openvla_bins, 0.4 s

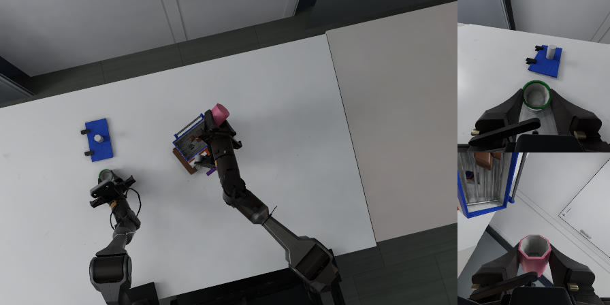R -40 -96 1201, -23 -88 42, -65 -19 -74, 46. L -420 86 1479, -47 -64 61, 84 -54 8, 49. Camera 1499, 0 -15 -99

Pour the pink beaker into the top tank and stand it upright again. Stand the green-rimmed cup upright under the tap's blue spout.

160 112 130 109 78 147 90 128 128 128 128 128 128 110
